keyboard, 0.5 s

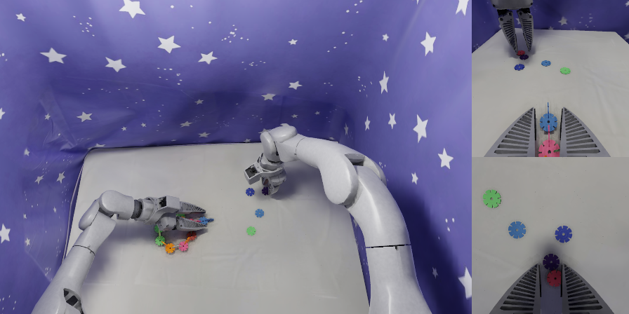R 120 1246 545, 1 100 0, -45 0 89, 35. L -113 1237 422, 76 64 10, 13 0 -99, 43. Camera 1281, 0 88 47, 100 0 0

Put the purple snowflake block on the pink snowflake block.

R> a3 f6 s2 x1
